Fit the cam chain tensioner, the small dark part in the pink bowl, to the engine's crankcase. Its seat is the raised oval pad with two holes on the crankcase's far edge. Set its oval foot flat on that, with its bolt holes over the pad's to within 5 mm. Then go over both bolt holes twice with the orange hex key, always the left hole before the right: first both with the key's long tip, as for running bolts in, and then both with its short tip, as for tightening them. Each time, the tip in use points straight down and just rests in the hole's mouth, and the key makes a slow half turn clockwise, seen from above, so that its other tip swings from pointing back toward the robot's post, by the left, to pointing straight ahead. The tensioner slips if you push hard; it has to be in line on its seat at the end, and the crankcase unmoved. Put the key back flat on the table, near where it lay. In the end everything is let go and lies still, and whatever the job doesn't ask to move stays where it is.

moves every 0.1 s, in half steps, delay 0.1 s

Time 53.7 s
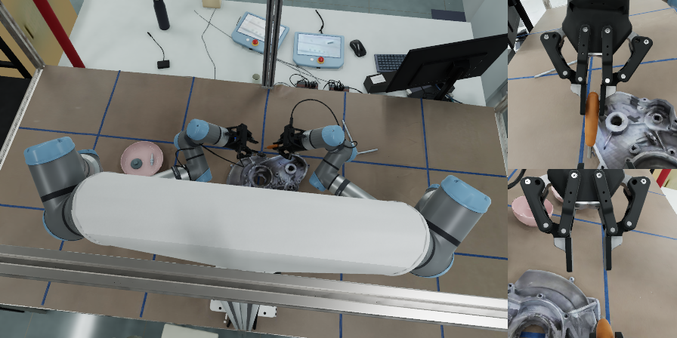C565 R533863443438575524509477597020 L513860439573567513499521402040

R477556530469508431490 L306522447478454484500
R475558529466510427490 L302524448478454482500
R477560529466510425490 L310524449478456482500
R477560529466510423490 L318522450480458482500
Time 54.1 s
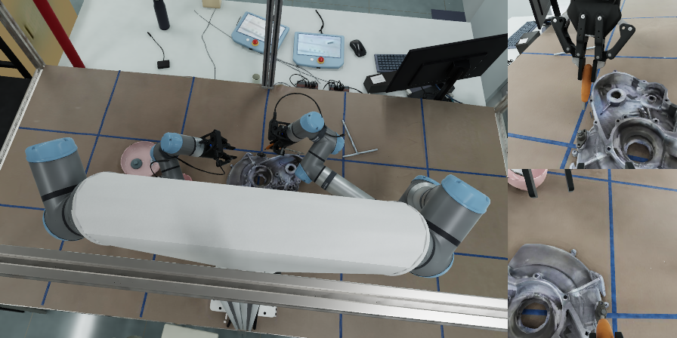C565 R531870447462591515508487599020 L489863433573565521518512402040

R480550524471508431490 L347516459482466484500
R482542520476508440490 L376512466487472487500
R487528513482504458490 L415506476491480491500
R491518507489504471490 L448502485495488494500
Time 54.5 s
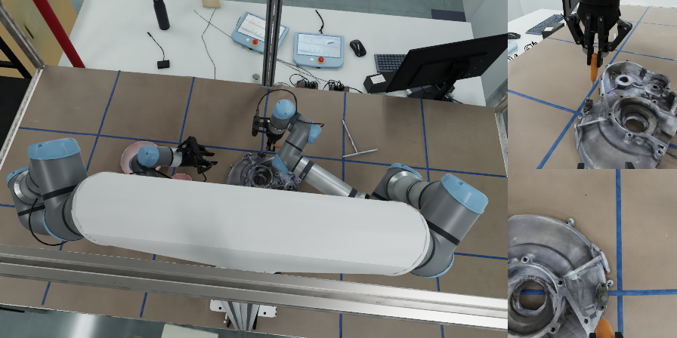C565 R529876450490599504510497599020 L470866428573562528533503406040

R494510505492502483490 L473498493498494496500
R496506502497500490490 L487496495
R496502500 L496496498
L498496498
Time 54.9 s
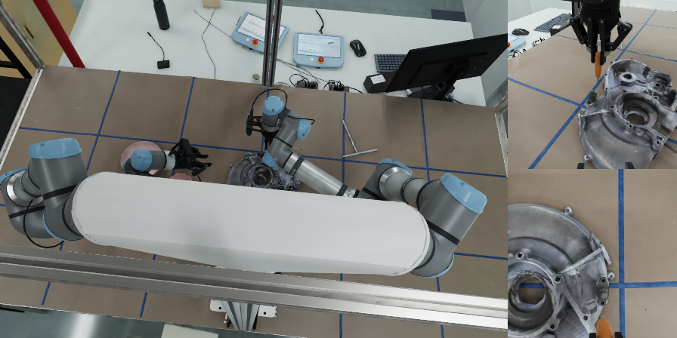C565 R528878451499600501511500599020 L465866427573561530537501407040

hold
hold
hold
hold
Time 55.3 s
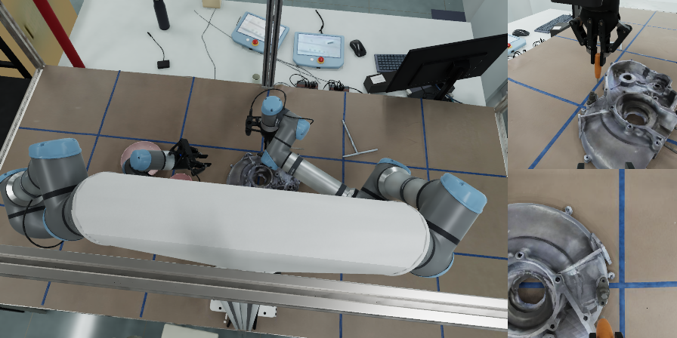C565 R528878451500600500510500599020 L465866426574561530537501407040

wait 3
R496500500500510500490
R492500503500520500490
R481500506500550500490
R471500507500574500490
R461500510500606500490
R455500511500628500490
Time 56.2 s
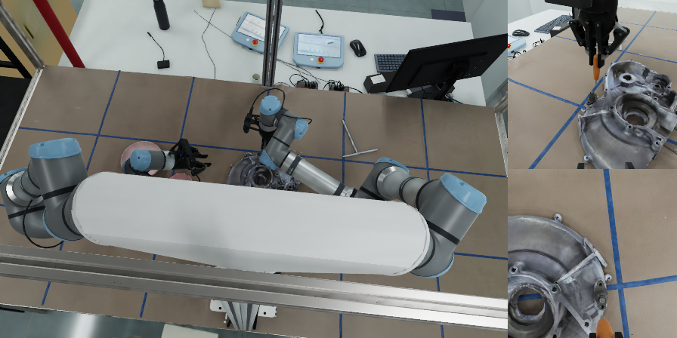C565 R526878451501600500527500596020 L465866426574561530537501407040

R455500511500642500490
R455500509500652502490
R465506508500654502490
R474512505500654500490
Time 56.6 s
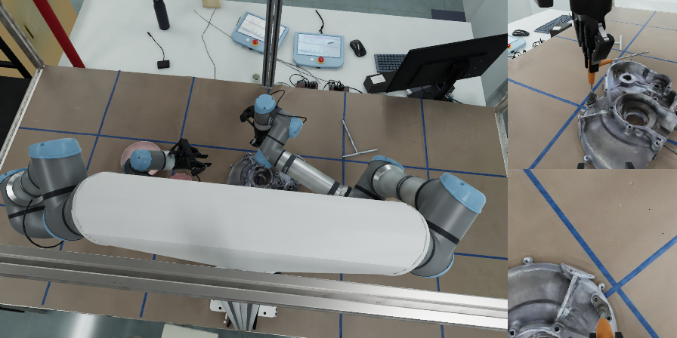C565 R521878452501600500569500573020 L465866426574561530537501407040

R484520504500636500490
R490528501500618500490
R494534501500586500490
R496538500500558500490
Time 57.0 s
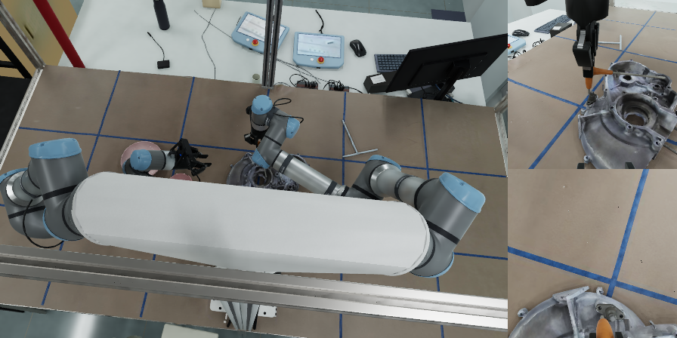C565 R518880453500600500599500515020 L465866426574561530537501407040

R498536500500534500490
R500534500500518500490
R500528500500510500490
R502522500
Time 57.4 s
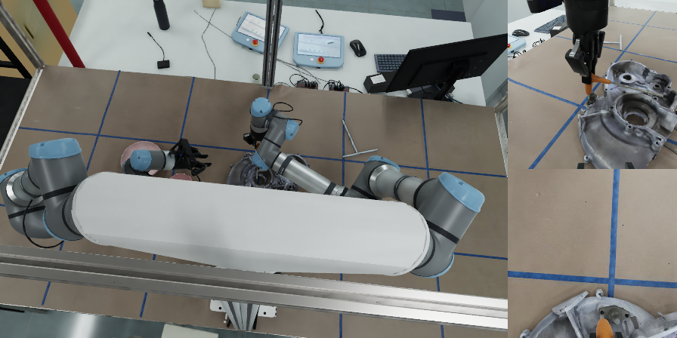C565 R517884453500600500600500496020 L465866426574561530537501407040

R504518500
R504512500
R504510500
R504506500
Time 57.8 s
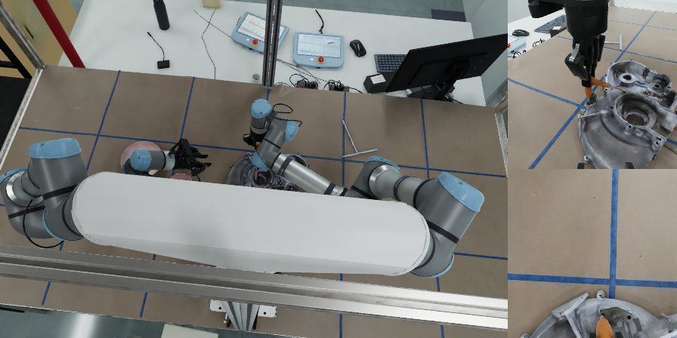C565 R517886453500600500600500495020 L465866426574561530537501407040

R504506500
R504504500
R502502500
hold
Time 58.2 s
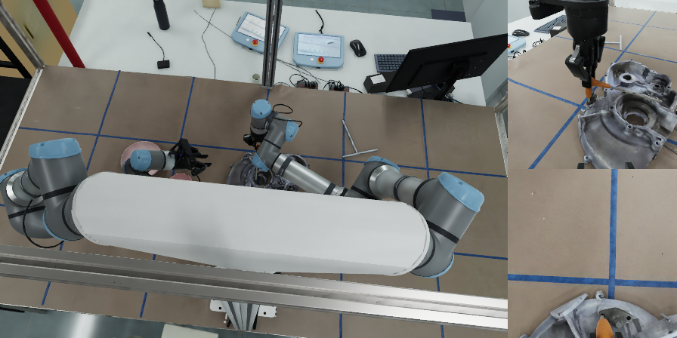C565 R517887453500600500600500494020 L465866426574561530537501407040

hold
hold
R500500500
hold
R500502500
hold
R500502502
R500502502
R500504502
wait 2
R500502500
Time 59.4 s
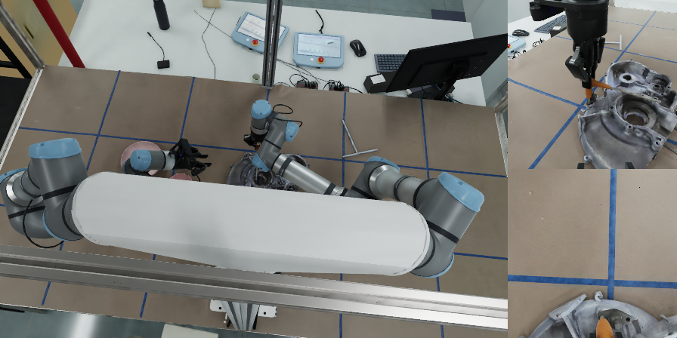C565 R518888453500600500600500494020 L465866426574561530537501407040

hold
R500502500
R500504500
R500504500
R500504500
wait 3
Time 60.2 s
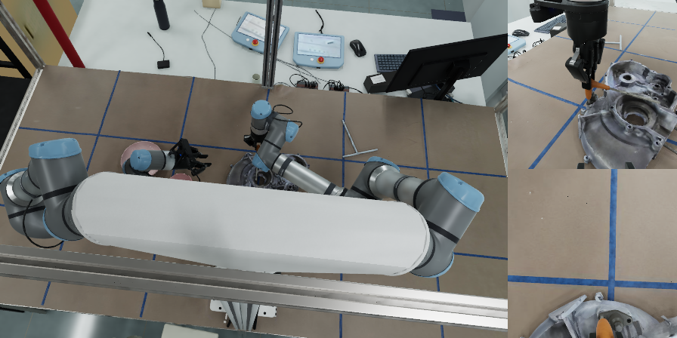C565 R518888453500600500600500494020 L465866426574561530537501407040

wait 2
R500500500500502500490
R500500500500506500490
R500500500500518500490
R500502500500528500490
R500502500500542500490
R500502500500554500490
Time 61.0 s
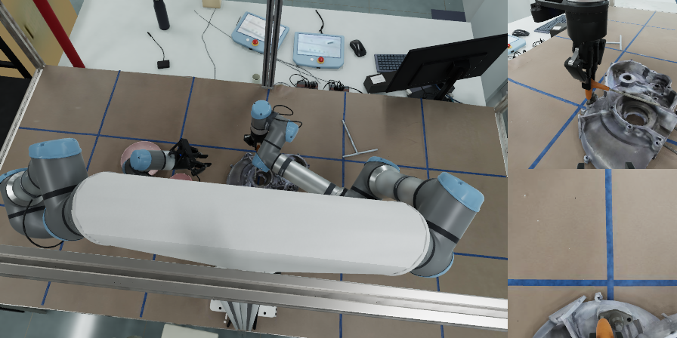C565 R518888453500600500600500490020 L465866426574561530537501407040

R500500500500564500490
R500500500500572500490
R500500500500576500490
R500500500500578500490
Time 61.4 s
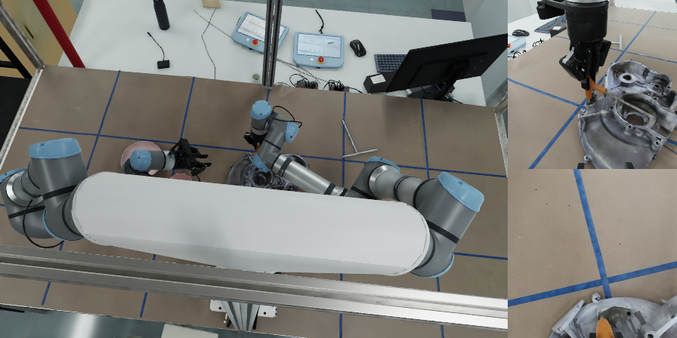C565 R518889453500600500593500464020 L465866426574561530537501407040

R500500500500578500490
R500500500500580500490
R500500500500580500490
R500500500500580500490
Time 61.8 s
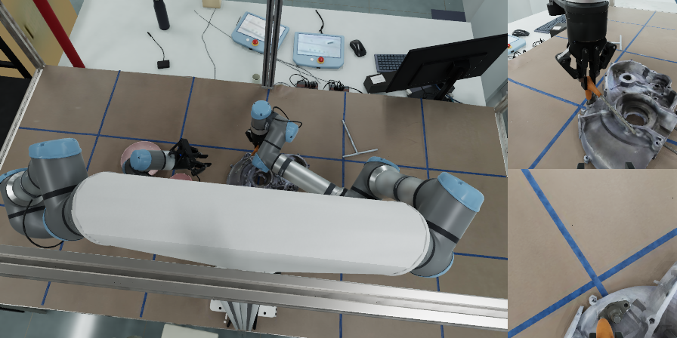C565 R517889453500600500577500436020 L465866426574561530537501407040

R500500500500580500490
R500500500500580500490
R500498502500580500490
R500498502500580500490
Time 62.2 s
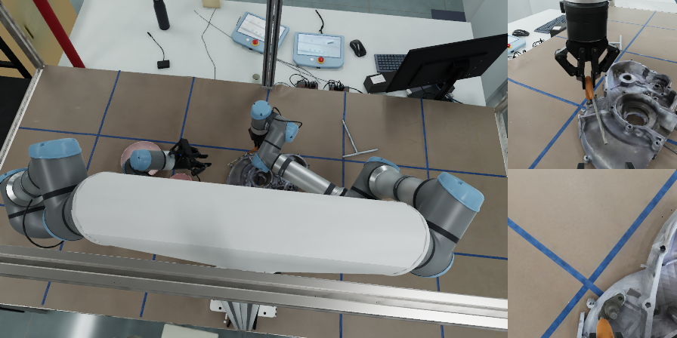C565 R517889453500600500551500414020 L465866426574561530537501407040

R498498502500580500490
R498498502500580500490
R498498502500580500490
R498498502500580500490
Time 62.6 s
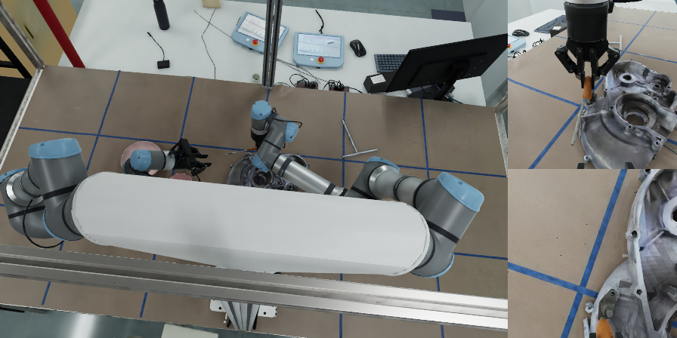C565 R517889453500600500520500402020 L465866426574561530537501407040

R498498502500580500490
R498498502500580500490
R498498502500580500490
R498498502500580500490
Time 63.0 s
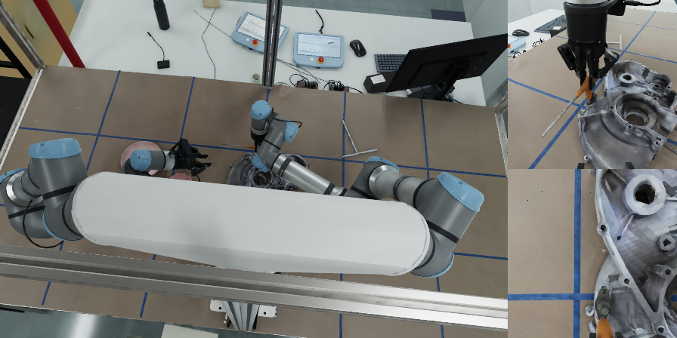C565 R517889453500600500487500401020 L465866426574561530537501407040

R500498502500580500490
R500498502500580500490
R500496502500580500490
R500496502500580500490
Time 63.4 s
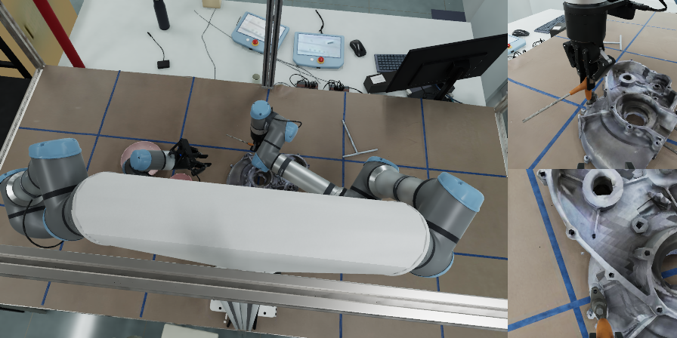C565 R517889453500600500455500411020 L465866426574561530537501407040

R500496502500580500490
R500496502500580500490
R500498502500580500490
R500498502500580500490
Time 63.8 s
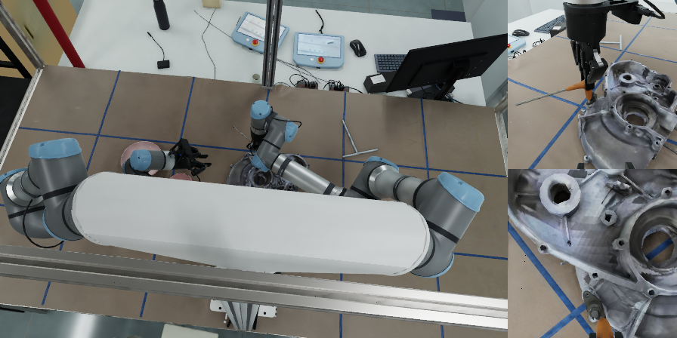C565 R517889453500600500428500430020 L465866426574561530537501407040

R500496502500580500490
R500496502500580500490
R500496502500582500490
R500496502500582500490
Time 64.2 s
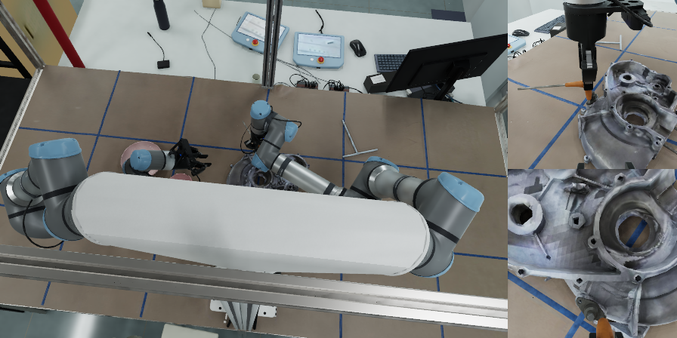C565 R517889454500600500409500458020 L465866426574561530537501407040

R500496502500580500490
R500496502500578500490
R500496504500568500490
R500496504500560500490
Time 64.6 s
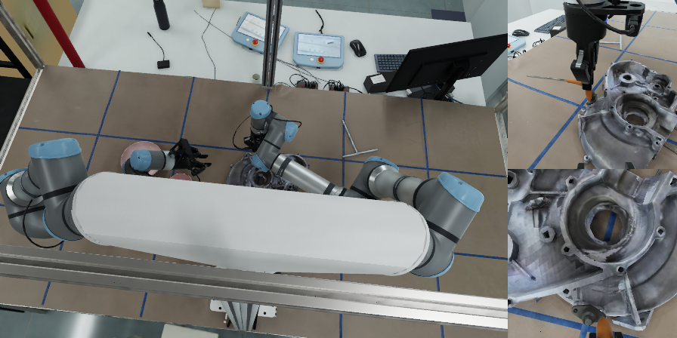C565 R517889454500600500401500490020 L465866426574561530537501407040

R500496504500546500490
R500496504500536500490
R500496504500524500490
R500496504500514500490
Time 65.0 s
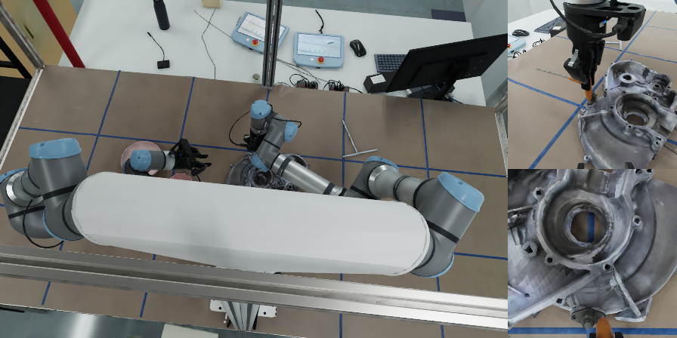C565 R517889454500600500401500511020 L465866426574561530537501407040

R500496504500508500490
R500496504
R500496504
R500496504
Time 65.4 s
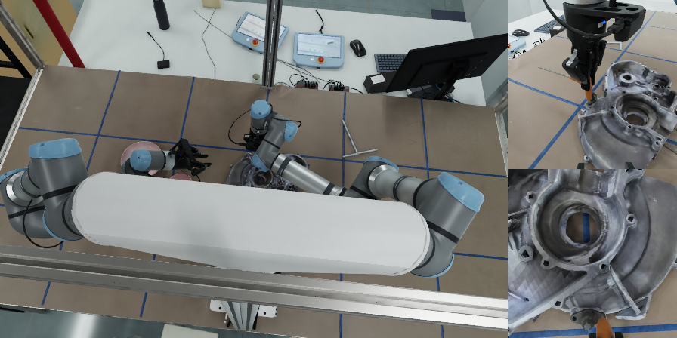C565 R517889454500600500401500516020 L465866426574561530537501407040

R500496502
R500496502
R500496502
R500494502
R500492502
R500488502
R498480502500496502490
R498474502500494502490
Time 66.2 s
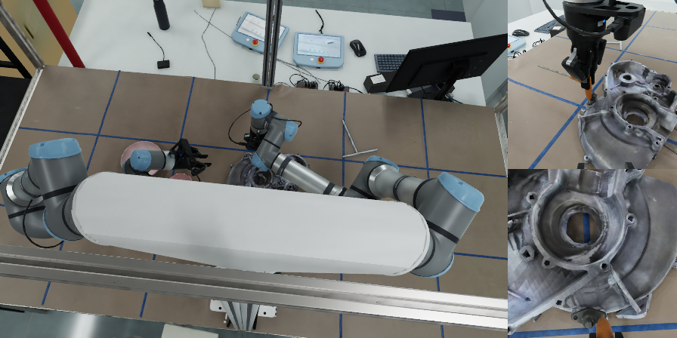C565 R518888454500600500401500516020 L465866426574561530537501407040

R498462502500470502490
R498454502500450500490
R500452500500408500490
R504452500502374500490
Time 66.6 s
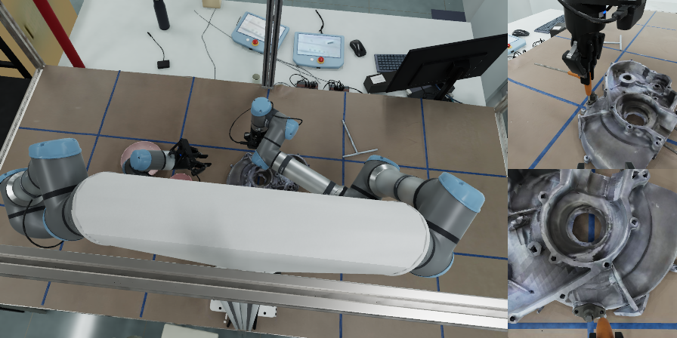C565 R518884454500600500400500506020 L465866426574561530537501407040

R514464497500342500490
R524474496500322500490
R537486492500308500490
R547496491500300500490
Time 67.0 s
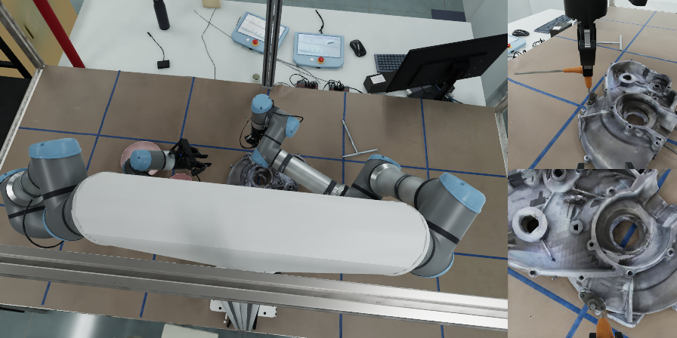C565 R518879454500600500413500451020 L465866426574561530537501407040

R547500491500290500490
R547502489500280500490
R537510492500272500490
R529516493500262500490
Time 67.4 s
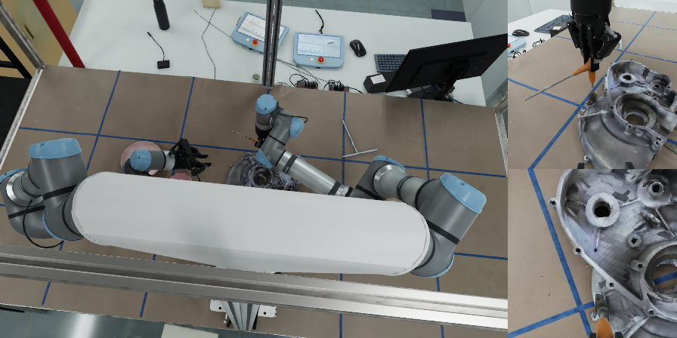C565 R522879453500600500465500406020 L465866426574561530537501407040

R521524494500254500490
R514530497500246500490
R510536497500246500490
R506542497500246500490
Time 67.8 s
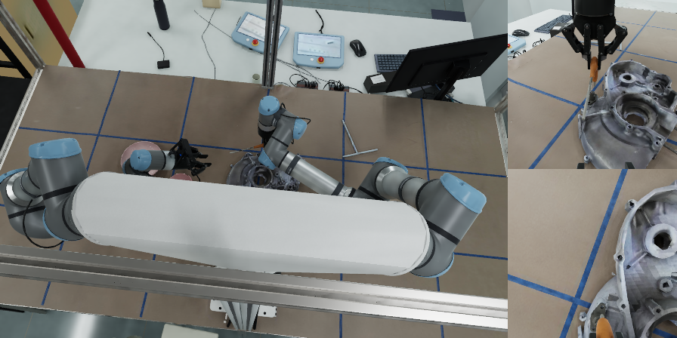C565 R525880452500600500525500403020 L465866426574561530537501407040

R504544498500270500490
R504544496500294500490
R501540494500334500490
R501534494500374500490
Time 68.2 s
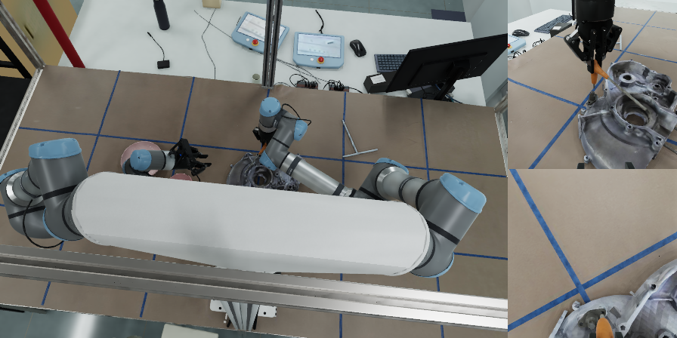C565 R526882452500600500582500443020 L465866426574561530537501407040

R501528494500414500490
R500520496500450500490
R500514496500476500490
R500512496498488500490
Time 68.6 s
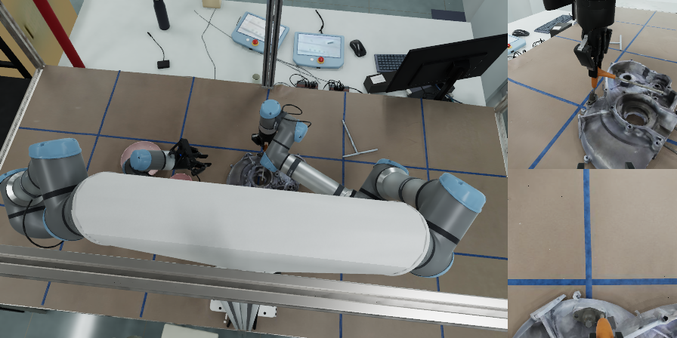C565 R526885452500600500600500491020 L465866426574561530537501407040

R500510496
R500508496
R500506496
R500504496
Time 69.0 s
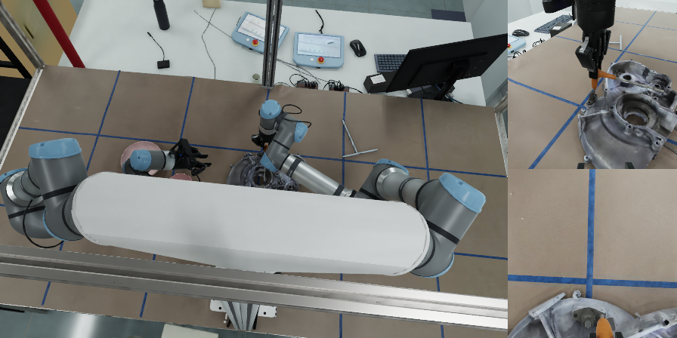C565 R526886452500600500600500495020 L465866426574561530537501407040

hold
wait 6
R500500500
hold
R500502498
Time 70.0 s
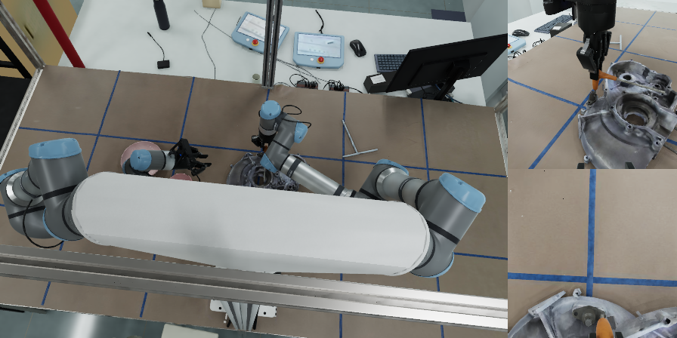C565 R526887451500600499600500495020 L465866426574561530537501407040

R500504498
R500504498
R500504498
R500504498
R500504500
R500504500
R500504500
R500506500
R500506500
R500504500
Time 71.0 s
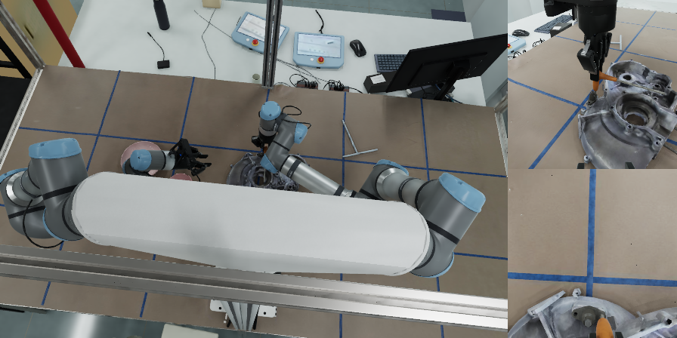C565 R526888451500600500600500495020 L465866426574561530537501407040

hold
R500502500
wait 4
R500500500500504500490
R500500500500508500490
R500500500500518500490
